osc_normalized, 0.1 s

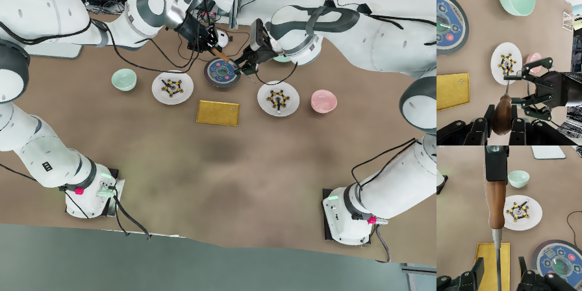R 452 -34 273, -1 71 -71, 100 2 0, 49. L 450 51 353, 1 -71 -71, 1 -71 71, 24. Camera -230 -12 1044, 40 3 -92, 9 -100 1

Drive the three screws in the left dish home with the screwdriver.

[0.003, -0.067, 0.063, 0.000, 0.000, 0.000, -0.10, 0.000, 0.000, 0.000, 0.000, 0.000, 0.000, 1.00]
